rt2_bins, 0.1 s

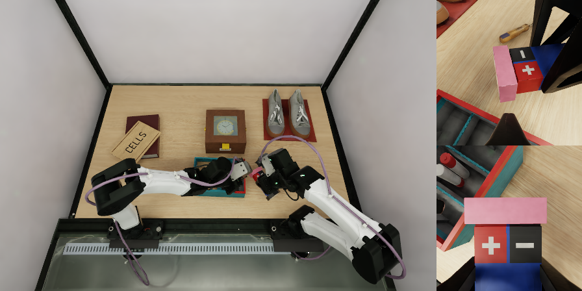R 165 -182 101, 32 32 -89, 53 -84 -11, 42. L 176 -106 110, 30 -77 -57, -93 -37 2, 0. Camera -179 -1 961, 50 -1 -86, 0 -100 1

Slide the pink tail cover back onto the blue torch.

0 128 128 128 128 128 128 255 128 128 127 128 128 128 255
